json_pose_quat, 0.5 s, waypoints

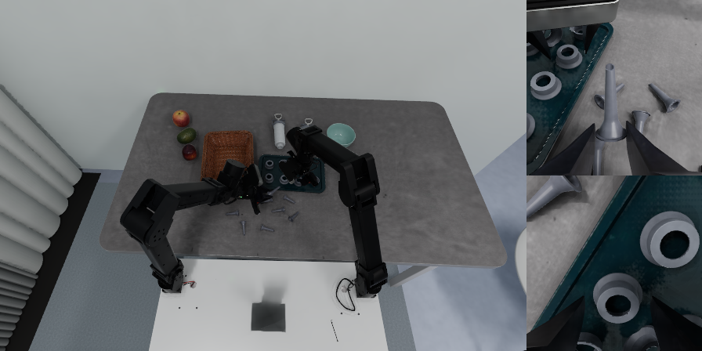R 391 -115 30, -1 1 -100, 87 50 -1, 48. L 291 7 82, 21 -79 -58, -96 -29 4, 20. Camera -185 22 953, 54 0 -84, 2 -100 1
{"right": {"position": [0.391, -0.115, 0.030], "rotation": [0.008, -0.502, -0.865, -0.001], "gripper": 0.048}, "left": {"position": [0.291, 0.007, 0.082], "rotation": [0.288, 0.719, -0.524, 0.354], "gripper": 0.020}}

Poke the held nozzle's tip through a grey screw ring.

{"right": {"rotation": [0.008, -0.498, -0.867, -0.002], "gripper": 0.000}, "left": {"rotation": [0.288, 0.720, -0.523, 0.354], "gripper": 0.000}}
